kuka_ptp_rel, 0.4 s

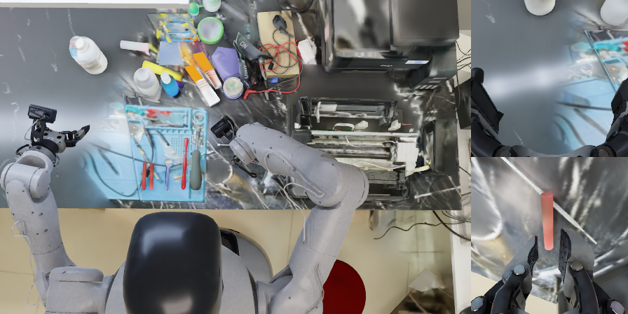R joints 28 -72 -55 -96 32 12 38, 399 -131 40, 5 5 -100, 70 -72 0, 23. L joints 89 -67 -116 -116 51 -19 -67, 447 404 173, 77 -13 -62, -16 -99 1, 121. Camera 193 -103 1484, 13 0 -99, 4 -100 0

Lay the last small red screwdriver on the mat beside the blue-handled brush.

R: PTP_REL {A1 -2.30, A2 0.11, A3 -0.82, A4 0.26, A5 -1.22, A6 0.47, A7 -2.05}
